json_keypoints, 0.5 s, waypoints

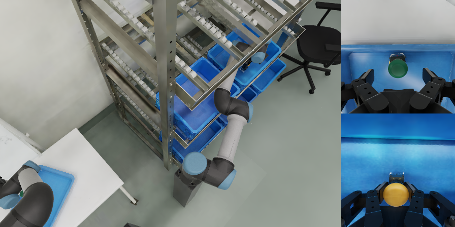R 236 -1136 111, 14 3 -99, 0 100 3, 32. L 620 497 104, 0 0 -100, 48 -88 0, 85. Camera -139 68 1476, 32 -34 -88, -72 -69 0
{"right": {"points": [219.4, -1139.9, 230.2, 235.7, -1162.3, 110.5, 235.7, -1110.2, 112.1]}, "left": {"points": [620.1, 497.4, 224.4, 644.9, 450.8, 104.5, 595.1, 542.9, 104.2]}}

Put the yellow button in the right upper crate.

{"right": {"points": [220.6, -1140.2, 221.6, 236.6, -1146.0, 102.4, 236.7, -1125.9, 103.1]}, "left": {"points": [620.3, 497.3, 224.4, 645.0, 450.9, 104.6, 595.3, 542.8, 104.3]}}
